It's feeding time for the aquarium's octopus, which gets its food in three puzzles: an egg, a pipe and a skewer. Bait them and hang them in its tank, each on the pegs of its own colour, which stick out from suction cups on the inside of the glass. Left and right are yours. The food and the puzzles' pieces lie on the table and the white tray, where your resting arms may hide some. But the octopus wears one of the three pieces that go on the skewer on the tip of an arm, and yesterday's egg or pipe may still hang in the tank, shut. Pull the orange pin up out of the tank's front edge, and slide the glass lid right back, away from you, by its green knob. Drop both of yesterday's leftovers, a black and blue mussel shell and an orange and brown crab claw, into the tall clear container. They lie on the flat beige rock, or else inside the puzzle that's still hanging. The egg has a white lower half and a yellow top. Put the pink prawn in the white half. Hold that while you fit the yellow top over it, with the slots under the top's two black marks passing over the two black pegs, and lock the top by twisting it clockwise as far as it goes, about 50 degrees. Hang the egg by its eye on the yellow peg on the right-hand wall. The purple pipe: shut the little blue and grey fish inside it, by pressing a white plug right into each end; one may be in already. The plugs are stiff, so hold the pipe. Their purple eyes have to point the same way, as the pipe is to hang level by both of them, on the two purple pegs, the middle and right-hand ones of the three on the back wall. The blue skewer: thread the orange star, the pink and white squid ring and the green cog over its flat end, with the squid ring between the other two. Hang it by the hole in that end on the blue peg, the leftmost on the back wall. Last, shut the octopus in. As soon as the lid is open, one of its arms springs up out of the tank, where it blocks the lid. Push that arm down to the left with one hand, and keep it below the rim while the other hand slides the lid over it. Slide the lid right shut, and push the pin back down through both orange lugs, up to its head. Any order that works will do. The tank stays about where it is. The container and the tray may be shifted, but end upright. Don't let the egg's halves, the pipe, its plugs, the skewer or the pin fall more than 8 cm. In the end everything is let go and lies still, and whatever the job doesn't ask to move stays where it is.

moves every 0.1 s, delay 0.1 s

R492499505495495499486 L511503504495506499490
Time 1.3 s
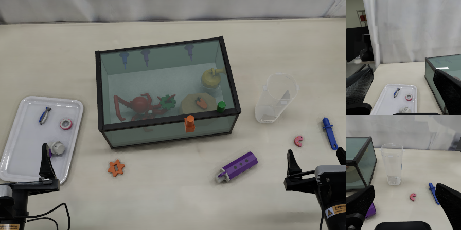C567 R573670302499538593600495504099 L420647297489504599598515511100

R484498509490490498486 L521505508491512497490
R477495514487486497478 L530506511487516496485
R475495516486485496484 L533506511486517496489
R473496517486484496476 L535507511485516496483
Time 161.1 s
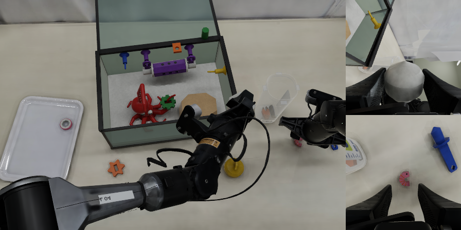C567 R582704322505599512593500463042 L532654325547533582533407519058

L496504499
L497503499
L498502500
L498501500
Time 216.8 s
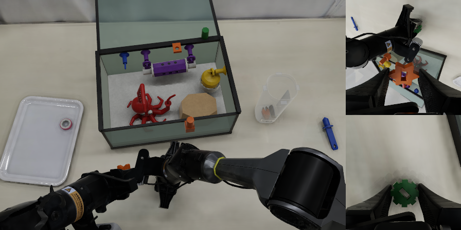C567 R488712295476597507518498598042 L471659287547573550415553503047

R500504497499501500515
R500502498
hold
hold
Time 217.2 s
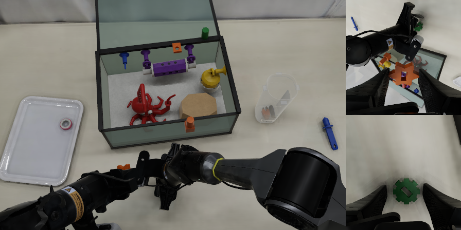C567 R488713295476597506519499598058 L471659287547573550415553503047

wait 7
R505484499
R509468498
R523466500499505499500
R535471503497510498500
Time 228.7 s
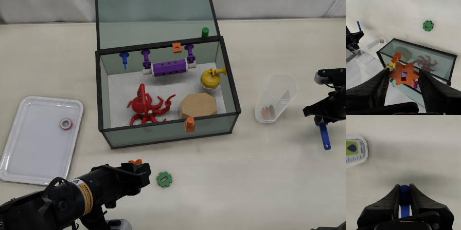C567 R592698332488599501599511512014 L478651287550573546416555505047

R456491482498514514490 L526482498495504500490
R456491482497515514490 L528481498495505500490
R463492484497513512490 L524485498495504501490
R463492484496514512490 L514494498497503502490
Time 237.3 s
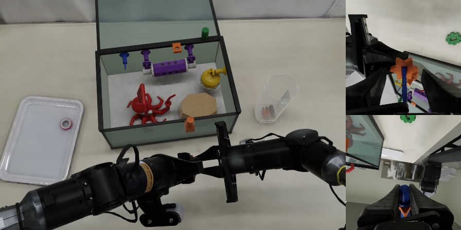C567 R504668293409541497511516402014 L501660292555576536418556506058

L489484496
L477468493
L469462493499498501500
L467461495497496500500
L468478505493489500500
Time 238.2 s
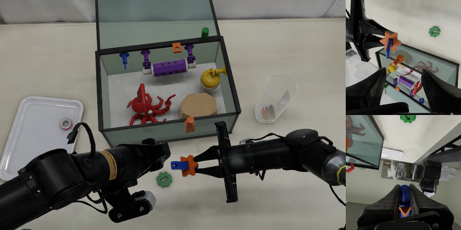C567 R504668293409541497511516402014 L484651295547580538417555486058

L467515518487478501500
L467516517487478501500
L468518517487478501500
L468521517486478501500
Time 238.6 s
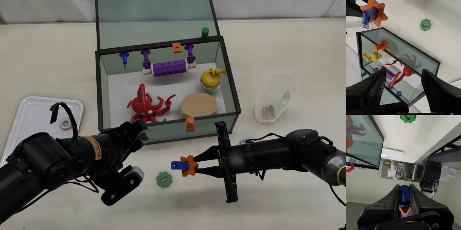C567 R504668293409541497511516402014 L473655302537584539424551460058

L468522517486478501500
L467522517486478501500
L467521517487478501500
L467522517487478500500
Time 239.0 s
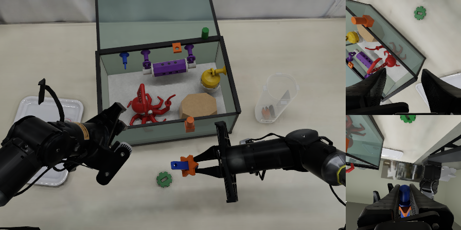C567 R504668293409541497511516402014 L462662308526590536436544437058

L467522518487479500500
L478515512490485499500
L479514512491486499500
L477514515491485500500
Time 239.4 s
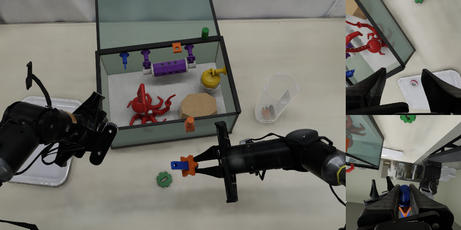C567 R504668293409541497511516402014 L451669314518594530451535420058

L478513515492486500500
L477516515492487500500
L475519516491487500500
L474521518490487500500
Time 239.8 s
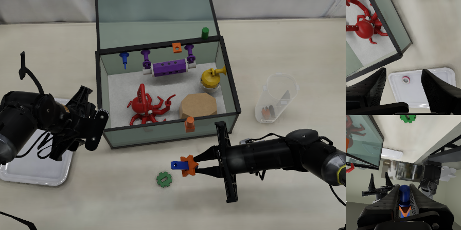C567 R504668293409541497511516402014 L443675318512596524463527411058

L474523520491489501500
L474524520491490501500
L474525519491491501500
L482516514494494500500
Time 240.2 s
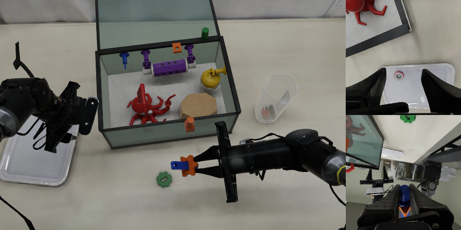C567 R504668293409541497511516402014 L434684324508599514475516404058

L481516514495496501500
L478520516495496502500
L475523518494496502500
L480518514495497501500
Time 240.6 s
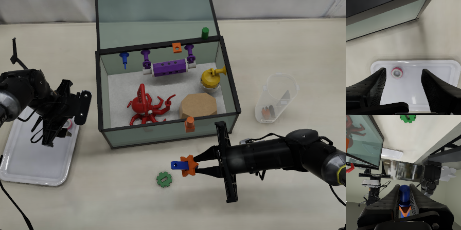C567 R504668293409541497511516402014 L426692329506600506483507402058

L483514513497499501500
L485512512497500501500
L486512511498500501500
L487510509498500501500
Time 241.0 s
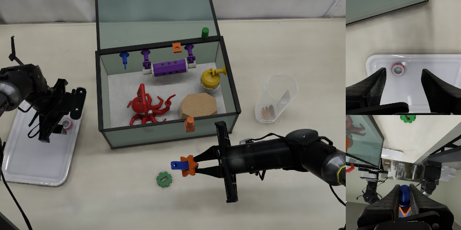C567 R504668293409541497511516402014 L422697332505600503485504401058

L489507508
L490505508499500501500
L491504507
L492504506499500501500
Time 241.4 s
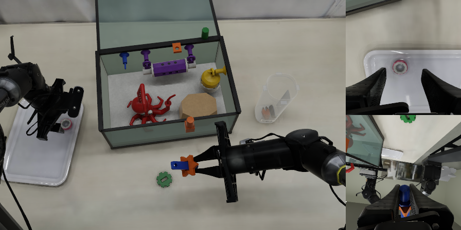C567 R504668293409541497511516402014 L419701334504600501485502401058

L492504506
L492504506499499500500
L494502505
L496500503
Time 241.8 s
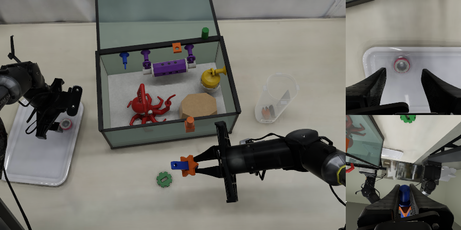C567 R504668293409541497511516402014 L417703335503600500486501401058

L497499502
L498498502
L498498502
L498498502
L498498500
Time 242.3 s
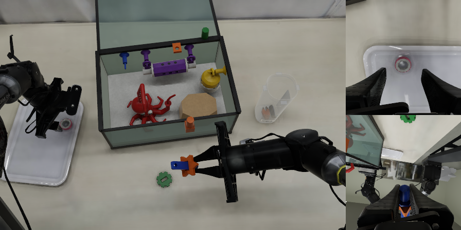C567 R504668293409541497511516402014 L417703336503600500486501401058

hold
hold
hold
hold
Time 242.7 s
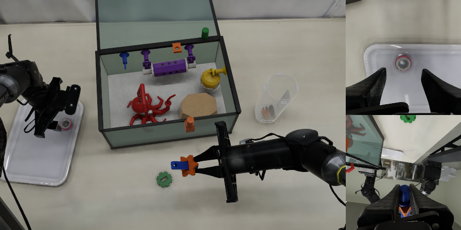C567 R504668293409541497511516402014 L416703336503600500486501401058

hold
hold
L500509501500501500500
L499519501
L499525502500502500500
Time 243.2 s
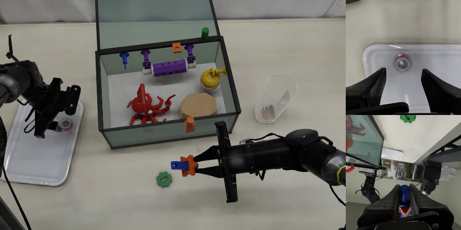C567 R504668293409541497511516402014 L416704335504600499485499401058

L499526503
L500522500
L501518498
L501512498
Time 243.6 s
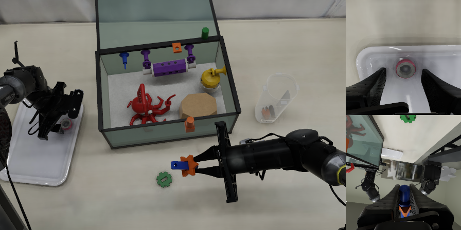C567 R504668293409541497511516402014 L415711337503600499484500401058

L501507498
L502504498
L502504498
L502504498
L502503498
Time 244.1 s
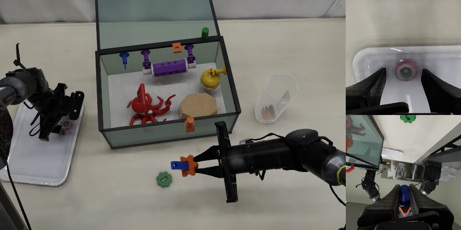C567 R504668293409541497511516402014 L415712337503600499483500401058

L502503497500500499460
L502502498500500499460
L501501499500500500460
L501500500500500500468
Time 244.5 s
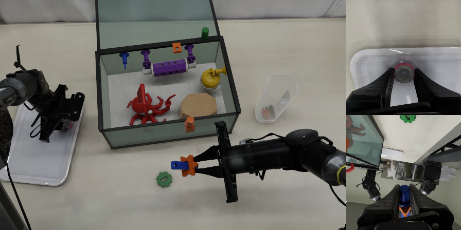C567 R504668293409541497511516402014 L416713336503600499483500401033

L501500500500500500468
L500500500500500500468
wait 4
L500490500
L500480499
L500472499
L500465500
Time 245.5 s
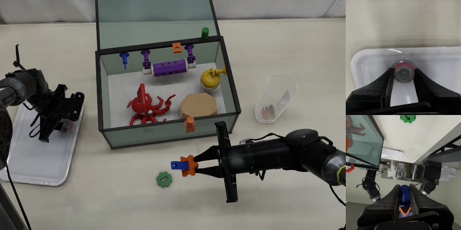C567 R504668293409541497511516402014 L416711335504600499483500401033

L499473502
L499482504
L498489504
L498492503
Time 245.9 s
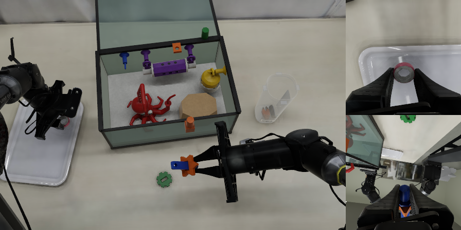C567 R504668293409541497511516402014 L416705335504600498483499401033

L498492504
L498492504
L498493504
L498495502
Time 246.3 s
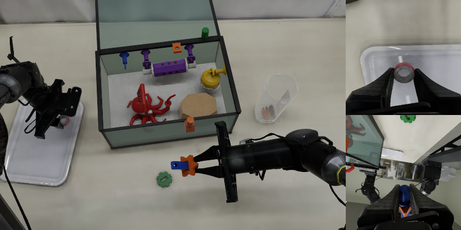C567 R504668293409541497511516402014 L416704335504600499483500401033

L499498501
hold
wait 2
L514485489501495498490
L528470478502489497490
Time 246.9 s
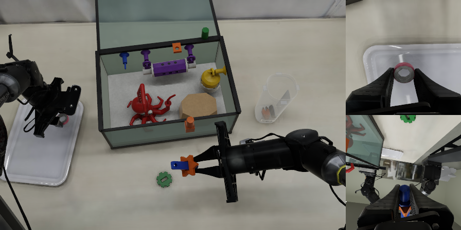C567 R504668293409541497511516402014 L416703336504600500484500401033

L538460468503486495490
L545459463503486493490
L547460462503486492490
L547460462503487491490
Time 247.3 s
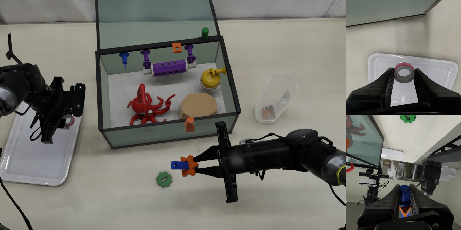C567 R504668293409541497511516402014 L427688328507600507497507400033

L548461462504488490490
L548463462504490489490
L550466462504492488490
L552468462503494487490
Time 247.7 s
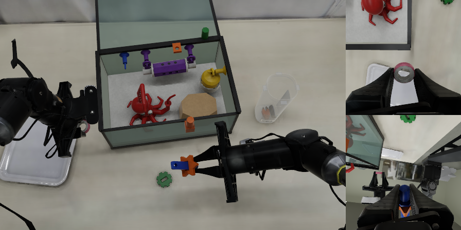C567 R504668293409541497511516402014 L442674317514598516510514401033

L547474467502496488490
L541478471501498488490
L537482474500498489490
L527489481500499492490
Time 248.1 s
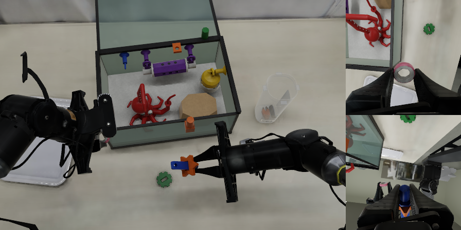C567 R504668293409541497511516402014 L457663308525594521515518403033

L527489481499499492490
L529487479499500491490
L534484476500500490490
L527488482500500492490
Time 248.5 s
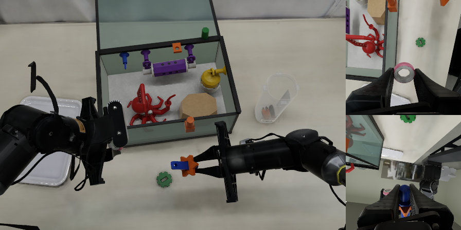C567 R504668293409541497511516402014 L466658301533592522516518403033

L528486484499500491490
L531483484500500489490
L536478481500501487490
L529481486501500489490
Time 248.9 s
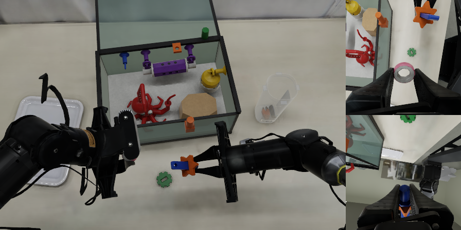C567 R504668293409541497511516402014 L474654295540589521516516402033

L528482487500500490490
L528483487500500490490
L527483487500500490490
L525484489500500491490
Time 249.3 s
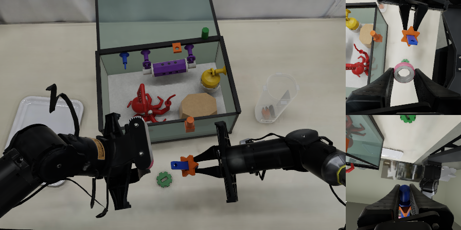C567 R504668293409541497511516402014 L482650290547586520516514402033

L521486492500500492490
L515490496500500493490
L513496500500500495490
L513500501500499496490
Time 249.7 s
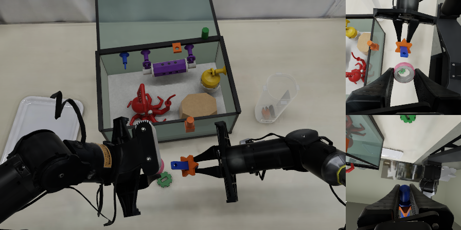C567 R504668293409541497511516402014 L487647287552583520516513402033

L514503501500500496490
L514506501500500497490
L512509502
L512511501
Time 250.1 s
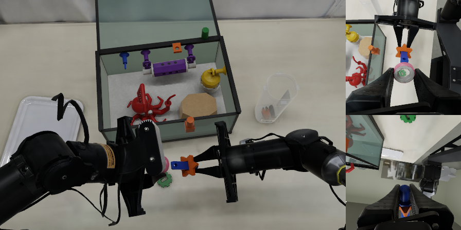C567 R504668293409541497511516402014 L489646288554581521516514402033

L510510501
L508508501
L506507501
L505506500
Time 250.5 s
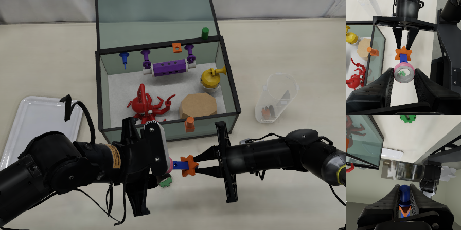C567 R504668293409541497511516402014 L491647288555581521516514402033

L505506500
L504506500
L503505500
L502503500
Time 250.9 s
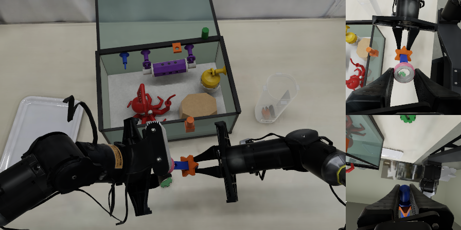C567 R504668293409541497511516402014 L492649288554581521516514402033

L502501499
hold
hold
hold
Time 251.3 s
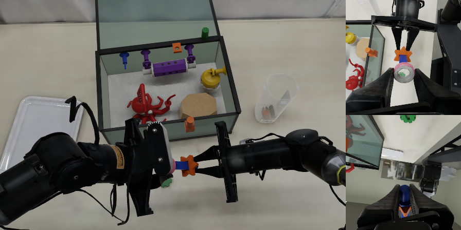C567 R504668293409541497511516402014 L492649288555581520516513402033

hold
L501501500
L502502501499499499490
L502503501
L502503501
L501502501
hold
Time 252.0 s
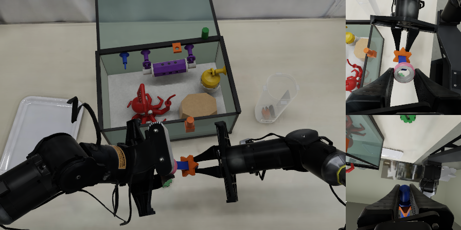C567 R504668293409541497511516402014 L493650288555581520517512402033

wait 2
L502502501
L503504502
L504506502
L505506501
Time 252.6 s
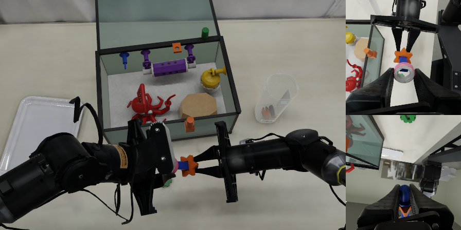C567 R504668293409541497511516402014 L493651289555581520518512402033

L505506501
L505506501
L505507501
L506507501
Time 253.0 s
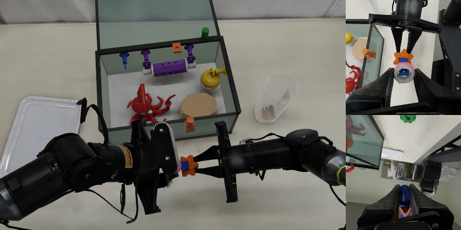C567 R504668293409541497511516402014 L495653289555581520518512402033

L504504501
L502502500
hold
hold
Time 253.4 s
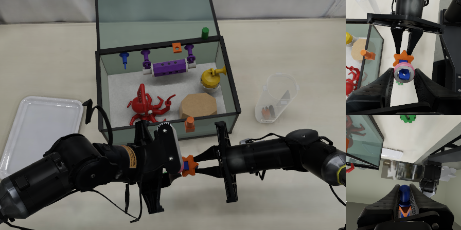C567 R504668293409541497511516402014 L496655290555581520518512402033

hold
L504505501
L508510502
L511515503
L511516504
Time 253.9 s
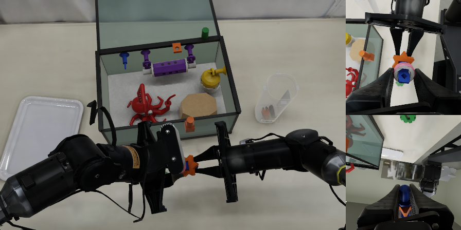C567 R504668293409541497511516402014 L498657290555581520518512402033

L508510503
L504504502
L501500500500501500514
L500500500500501500512
